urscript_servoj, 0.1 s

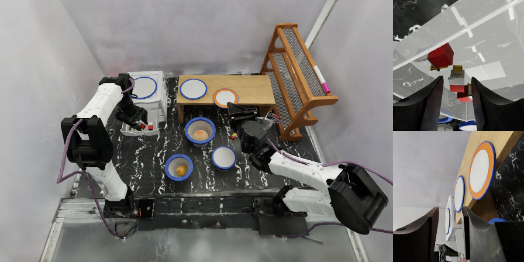R joints 42 70 29 36 40 80, 339 -118 241, 100 2 -7, -6 -22 -97, 30. L joints -1 106 89 -71 -2 -64, 334 270 127, 3 4 -100, 89 -46 1, 35. Camera -122 11 846, 51 2 -86, 0 -100 -2
servoj([0.7328, 1.2166, 0.4987, 0.6361, 0.6973, 1.3972]) # right
rq_move(170) # right
servoj([-0.0175, 1.8425, 1.5489, -1.2450, -0.0279, -1.1134]) # left
rq_move(157) # left

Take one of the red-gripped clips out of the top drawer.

servoj([0.7476, 1.5233, 0.3488, 1.2393, 0.7432, 1.5493]) # right
servoj([-0.0175, 1.8425, 1.5489, -1.2437, -0.0277, -1.1132]) # left
rq_move(255) # left
